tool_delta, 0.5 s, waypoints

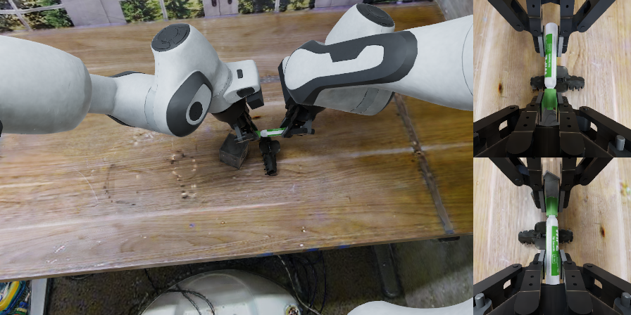R 115 787 528, -34 94 -5, -11 1 99, 16. L 32 787 519, 42 91 4, 11 -1 -99, 15. Camera 892, 0 87 50, 100 0 0

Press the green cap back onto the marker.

R500500501500501500484 L501500500501500500530
